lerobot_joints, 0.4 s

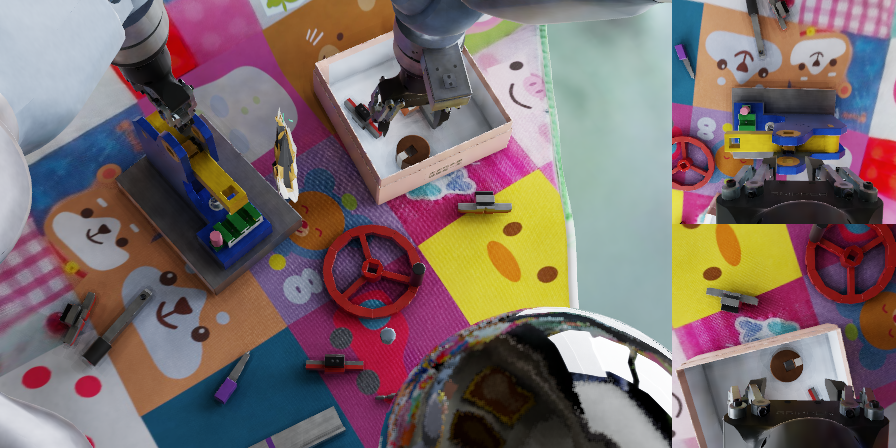R joints -122 -65 56 87 1 30 -33, 512 -218 83, 3 2 -100, 21 98 2, 65. L joints -68 -85 120 -73 86 -39 -47, 559 55 221, 2 -8 -100, 95 32 -1, 32. Camera 33 93 1113, 35 -15 -92, -40 -92 0
{"right_j1.pos": -121.9, "right_j2.pos": -65.1, "right_j3.pos": 56.3, "right_j4.pos": 86.7, "right_j5.pos": 1.1, "right_j6.pos": 30.0, "right_j7.pos": -32.8, "right_grip.pos": 62, "left_j1.pos": -67.7, "left_j2.pos": -84.9, "left_j3.pos": 120.4, "left_j4.pos": -73.2, "left_j5.pos": 86.2, "left_j6.pos": -38.6, "left_j7.pos": -46.7, "left_grip.pos": 31}

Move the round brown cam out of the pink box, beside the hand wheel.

{"right_j1.pos": -123.7, "right_j2.pos": -65.7, "right_j3.pos": 56.0, "right_j4.pos": 84.4, "right_j5.pos": 6.0, "right_j6.pos": 27.9, "right_j7.pos": -35.2, "right_grip.pos": 63, "left_j1.pos": -67.7, "left_j2.pos": -84.9, "left_j3.pos": 120.4, "left_j4.pos": -73.2, "left_j5.pos": 86.2, "left_j6.pos": -38.6, "left_j7.pos": -46.7, "left_grip.pos": 32}
